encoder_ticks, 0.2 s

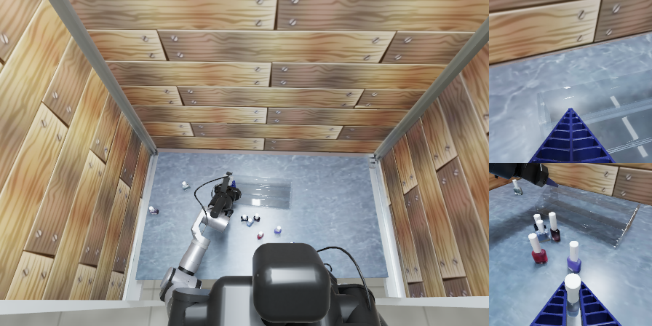R joints 37 -40 26 -135 -11 12 -90, 245 -119 110, 77 49 -41, 53 -85 0, 15. L joints -22 22 -18 -92 13 39 77, 546 126 86, 81 -27 -51, -32 -95 0, 0. Camera 34 55 1302, 45 1 -89, -1 -100 -2
2467,1593,2345,509,1925,2183,1021,15,1801,2293,1839,1000,2191,2492,2927,0

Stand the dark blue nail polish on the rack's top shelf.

2467,1590,2345,509,1923,2181,1022,0,1802,2293,1838,1002,2193,2497,2927,0
